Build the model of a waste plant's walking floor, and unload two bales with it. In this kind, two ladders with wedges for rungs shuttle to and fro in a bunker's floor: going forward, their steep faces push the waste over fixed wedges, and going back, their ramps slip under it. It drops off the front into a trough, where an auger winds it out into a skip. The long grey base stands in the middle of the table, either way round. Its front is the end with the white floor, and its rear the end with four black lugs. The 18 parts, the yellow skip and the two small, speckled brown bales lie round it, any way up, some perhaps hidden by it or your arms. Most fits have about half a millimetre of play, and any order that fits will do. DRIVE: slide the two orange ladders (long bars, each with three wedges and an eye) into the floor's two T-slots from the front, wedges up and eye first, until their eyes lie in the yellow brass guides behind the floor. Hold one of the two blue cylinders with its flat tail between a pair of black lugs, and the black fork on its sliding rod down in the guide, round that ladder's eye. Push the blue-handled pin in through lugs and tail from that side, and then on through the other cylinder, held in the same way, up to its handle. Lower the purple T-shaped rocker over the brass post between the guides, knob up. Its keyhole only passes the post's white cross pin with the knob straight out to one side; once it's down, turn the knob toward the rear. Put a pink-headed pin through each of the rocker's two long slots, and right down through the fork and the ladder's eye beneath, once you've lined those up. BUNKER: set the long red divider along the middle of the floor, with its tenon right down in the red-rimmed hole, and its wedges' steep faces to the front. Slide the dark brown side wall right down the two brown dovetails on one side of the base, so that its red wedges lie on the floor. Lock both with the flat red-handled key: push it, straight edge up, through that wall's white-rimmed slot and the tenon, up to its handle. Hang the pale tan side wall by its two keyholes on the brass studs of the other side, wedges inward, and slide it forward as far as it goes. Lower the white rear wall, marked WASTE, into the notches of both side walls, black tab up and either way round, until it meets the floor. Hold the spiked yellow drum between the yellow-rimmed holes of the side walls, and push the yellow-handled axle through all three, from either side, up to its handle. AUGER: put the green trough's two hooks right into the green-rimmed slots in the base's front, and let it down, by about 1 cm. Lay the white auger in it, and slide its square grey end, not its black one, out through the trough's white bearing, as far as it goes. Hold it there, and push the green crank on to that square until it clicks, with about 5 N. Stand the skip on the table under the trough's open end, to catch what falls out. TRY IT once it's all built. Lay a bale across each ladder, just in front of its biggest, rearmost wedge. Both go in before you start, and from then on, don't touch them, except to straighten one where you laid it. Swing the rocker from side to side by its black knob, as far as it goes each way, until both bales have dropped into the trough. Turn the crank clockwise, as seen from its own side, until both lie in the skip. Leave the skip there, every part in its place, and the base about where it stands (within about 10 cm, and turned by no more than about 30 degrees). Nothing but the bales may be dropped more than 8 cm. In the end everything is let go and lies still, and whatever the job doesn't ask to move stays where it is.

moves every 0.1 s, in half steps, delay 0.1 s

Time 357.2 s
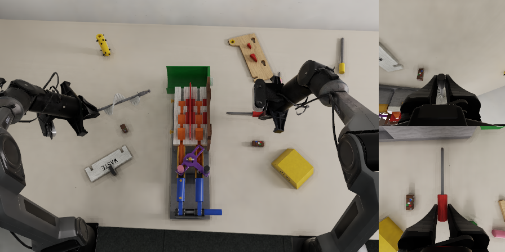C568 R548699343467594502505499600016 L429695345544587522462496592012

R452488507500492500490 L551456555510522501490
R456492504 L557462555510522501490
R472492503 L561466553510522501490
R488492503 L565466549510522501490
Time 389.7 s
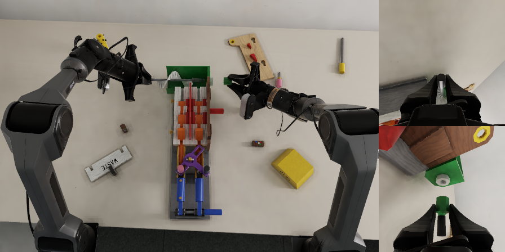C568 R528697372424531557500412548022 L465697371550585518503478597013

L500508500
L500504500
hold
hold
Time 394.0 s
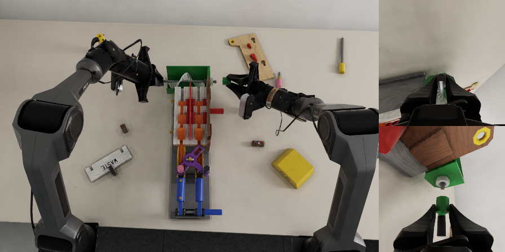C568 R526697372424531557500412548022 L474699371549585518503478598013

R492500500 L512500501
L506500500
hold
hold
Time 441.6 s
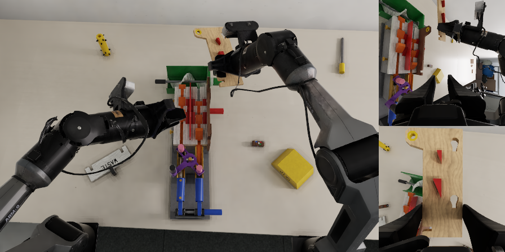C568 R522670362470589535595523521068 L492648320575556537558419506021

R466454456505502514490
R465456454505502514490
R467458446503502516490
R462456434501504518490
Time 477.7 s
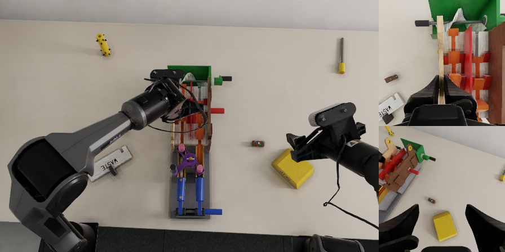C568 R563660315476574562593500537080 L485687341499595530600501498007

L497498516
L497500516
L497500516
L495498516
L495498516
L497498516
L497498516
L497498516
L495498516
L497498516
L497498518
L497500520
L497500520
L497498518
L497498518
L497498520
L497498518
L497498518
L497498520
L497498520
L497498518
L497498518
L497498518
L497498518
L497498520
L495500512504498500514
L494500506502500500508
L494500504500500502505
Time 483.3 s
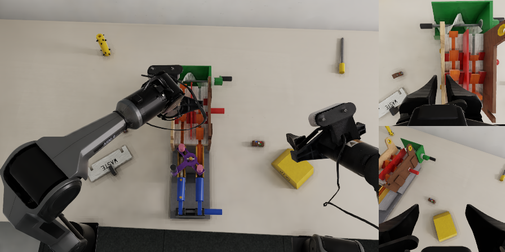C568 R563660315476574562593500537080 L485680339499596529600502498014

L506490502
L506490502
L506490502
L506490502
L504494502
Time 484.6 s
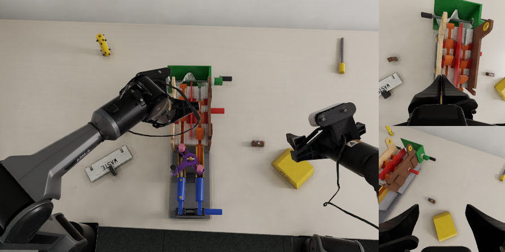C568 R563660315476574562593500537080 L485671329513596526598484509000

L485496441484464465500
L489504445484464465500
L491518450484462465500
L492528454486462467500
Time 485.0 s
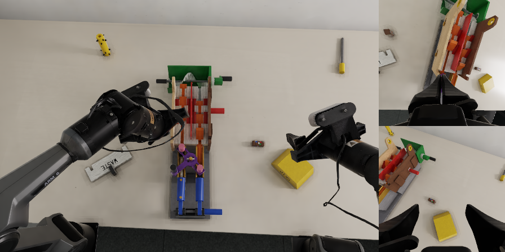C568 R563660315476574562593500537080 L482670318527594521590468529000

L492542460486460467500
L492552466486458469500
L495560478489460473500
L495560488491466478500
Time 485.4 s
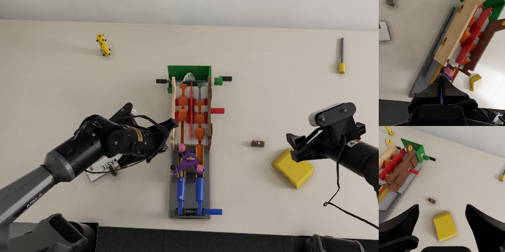C568 R563660315476574562593500537080 L481676311538590520576457548000

L496554494493470484500
L494542498495476488500
L498536504498482494500
L500532506498488496500
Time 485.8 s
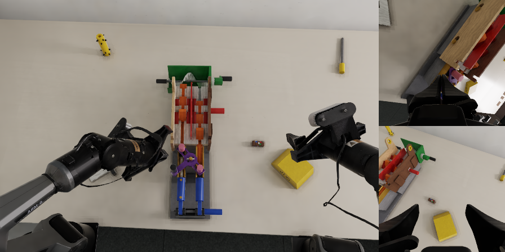C568 R563660315476574562593500537080 L480683309543587523565453560000

L502530508498492498500
L502534504498494500500
L500534504
L500534502
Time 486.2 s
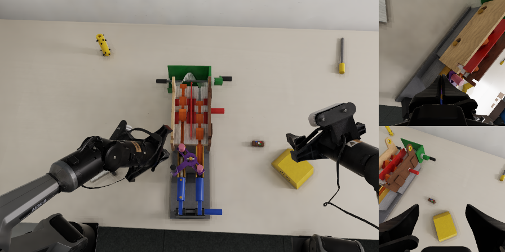C568 R563660315476574562593500537080 L481685310544586525561451562000

L500534502
L500528500
L498522500
L496518500
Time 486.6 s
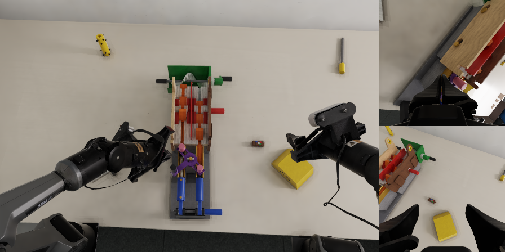C568 R563660315476574562593500537080 L482688310544586525561451562000

L494518498
L494518498
L494516498
L494514500
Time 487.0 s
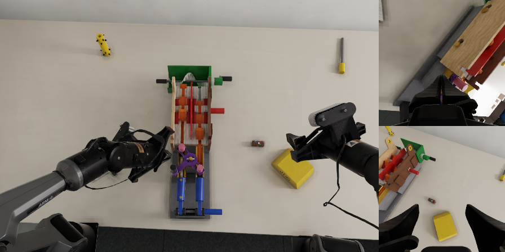C568 R563660315476574562593500537080 L482689310544586525561451563000

L496508500
L498504500
hold
hold
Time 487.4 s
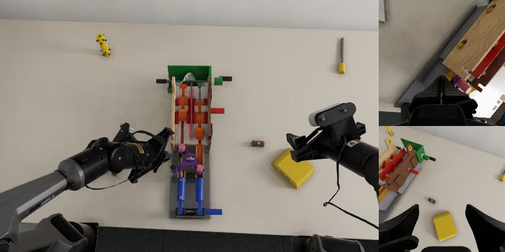C568 R563660315476574562593500537080 L482690310543587524561452563000

hold
L508514504498498500500
L514526507
L514524507
L516520505
L514518503
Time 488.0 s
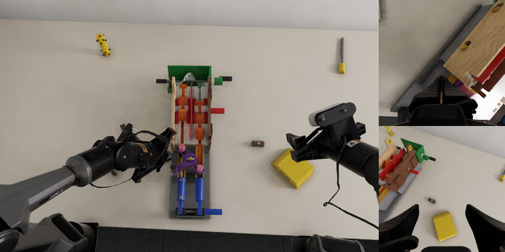C568 R563660315476574562593500537080 L483694311542587524560453564000

L512516501
L508508508
L505504512
L505500510
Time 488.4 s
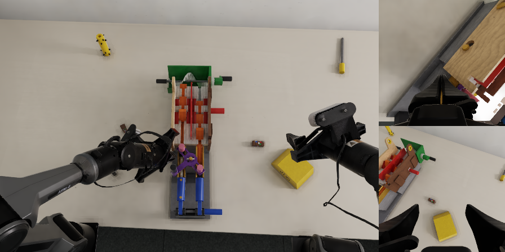C568 R563660315476574562593500537080 L484696311542587524561453564000

L505496514
L505492518
L505492520
L507492520
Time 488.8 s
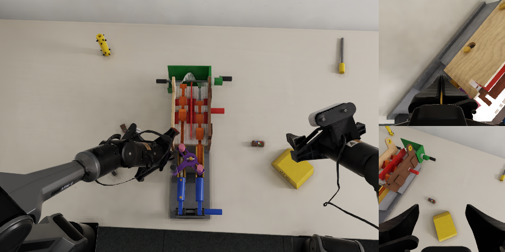C568 R563660315476574562593500537080 L484697313542588524561454564000

L507492514
L506492508
L506492506
L506492506
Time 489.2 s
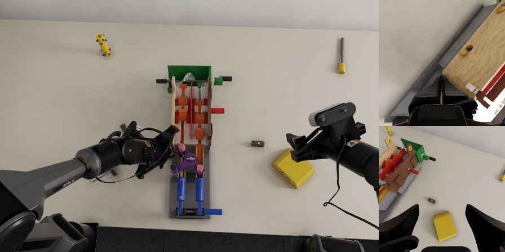C568 R563660315476574562593500537080 L484697314542588524561453564000

L506492506
L508490504
L506492504
L506492504
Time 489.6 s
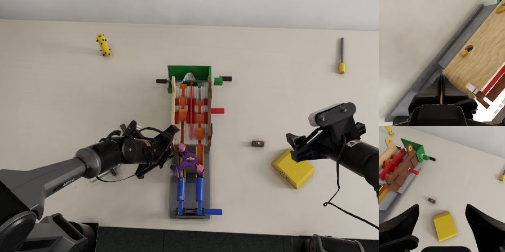C568 R563660315476574562593500537080 L484697314542588523561454564000

L504492506
L504494506
L504494506
L502494506
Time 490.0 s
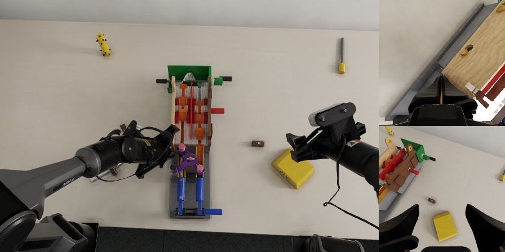C568 R563660315476574562593500537080 L484697314542588523561454564000

L502494506
L502496504
L502496504
L502496504
L502498504
L502498502
L502498502
L502498502
L502498502
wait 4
L496490494
L489482487
L483476479498500500500
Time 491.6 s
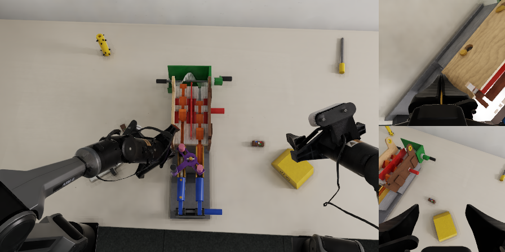C568 R563660315476574562593500537080 L484696314542588523561454564000

L476476471
L479490473494502504500
L479506473492502506500
L481518473488502509500
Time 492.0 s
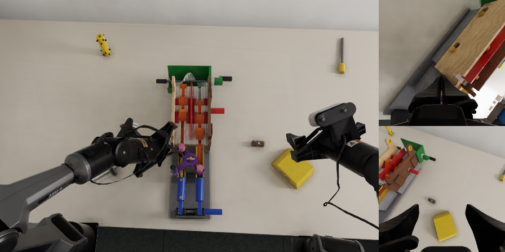C568 R563660315476574562593500537080 L484690314545585528559449562000

L481520473488502507500
L481522473486502507500
L482522471486504507500
L483520475490504507500
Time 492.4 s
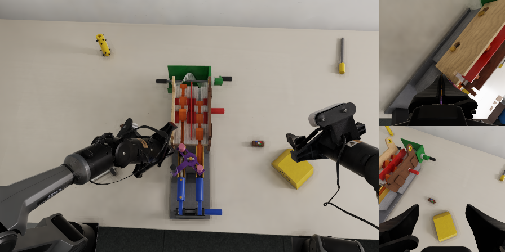C568 R563660315476574562593500537080 L484690314544586526560450563000

L485516483492502504500
L489510491
L496506496
hold
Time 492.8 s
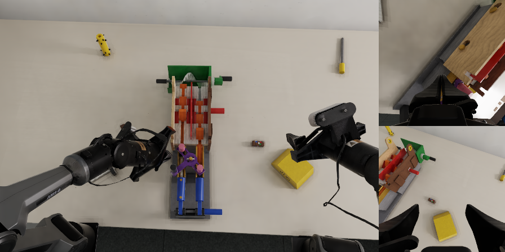C568 R563660315476574562593500537080 L482692311542588523561454564000

hold
hold
hold
R515494525498506500460 L494498496502504502524
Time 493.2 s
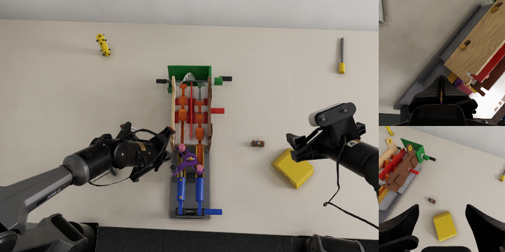C568 R563660315476574562593500537080 L482692311542588522562454564000

R529490553494512500460 L489494491504510504524
R542482574494516498466 L485492487504514506516
R550488581492518498486 L483492485504518506500
R554492583492520498495 L481492485504518508500
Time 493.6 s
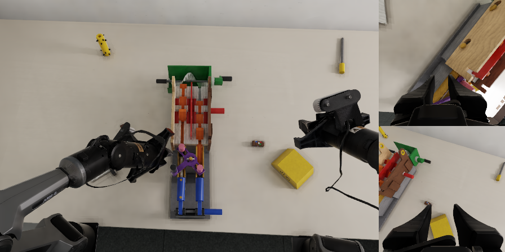C568 R567659322479576561595501532035 L481691310542588522564454561023

R554494583494520498500 L481492485504520508500
R556498583494520498500 L477490479506524508500
R558502581496520496500 L473488475509528510500
R560506581496518496500 L470486472511532509500
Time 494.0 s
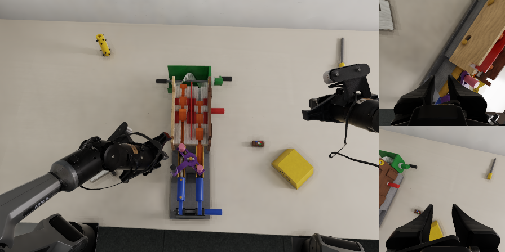C568 R575659334485580558598503522032 L478689307542589520572454552023

R562512579496518496500 L473486473511534509500
R562514579496518498500 L475486473511534509500
R562518577494518498500 L477486473511534509500
R562522575496518496500 L479488475513534509500
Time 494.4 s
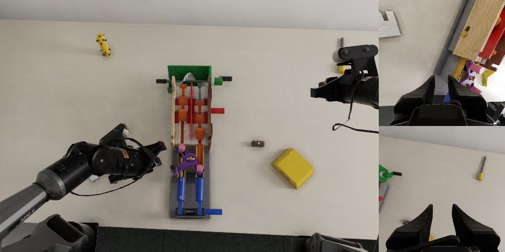C568 R584662346491582556599503512032 L474687303542589517581455537023

R564526571496518496500 L481490475513534509500
R564528569496518496500 L483490477513532509500
R566532567496518496500 L487490479513532509500
R566536565498518496500 L487492481513532509500
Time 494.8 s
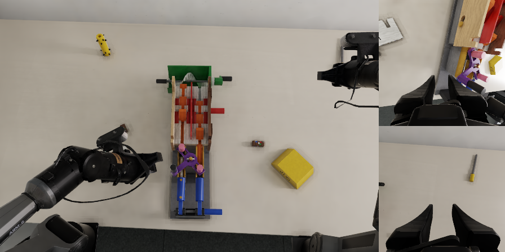C568 R593667357496585553600503502032 L471685299541590516588456518023

R566538565498516496500 L489494481512534507500
R565540561498516496500 L493494480512534507500
R565544559498516496500 L495496480512534507500
R565546557498516496500 L497496482510534507500
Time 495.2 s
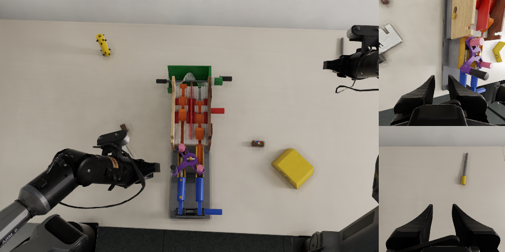C568 R602674366501586550600503493032 L470684296541590514591459500023

R565550555498516496500 L499498482510534507500
R565552551498516496500 L501498482510536507500
R563554549498514496500 L501498484512534507500
R559558547500514496500 L503498482513536509500
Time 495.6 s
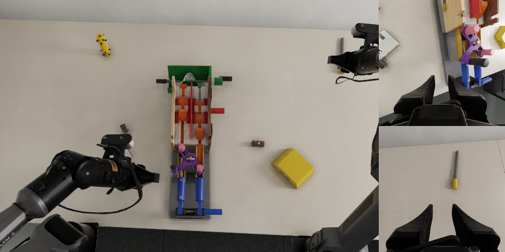C568 R611684374506588547599502485032 L470683293540591512591462482023

R556560545500512496500 L505500482513538509500
R548552537502510496500 L503500484511534509500
R538550536502508496500 L505502486511538509500
R530548536502504496500 L507504484511544511500
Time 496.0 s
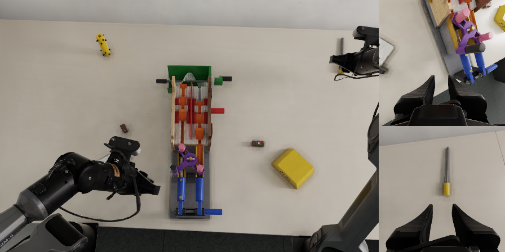C568 R619694379509589545598501478032 L470684290538592509587468463023

R520530529 L509508481513548511500
R513514517 L509510479513550513500
R509500512 L507512480511550515500
R509494512506500496500 L505516480509550518500
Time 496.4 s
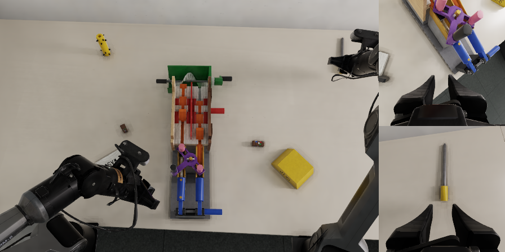C568 R621700382510589544597501477032 L471685286536593506576475440023

R509494510 L503518482509550518500
R509494510 L503518482509550518500
R506498506 L501520482509548518500
R504498502 L499520482509548520500
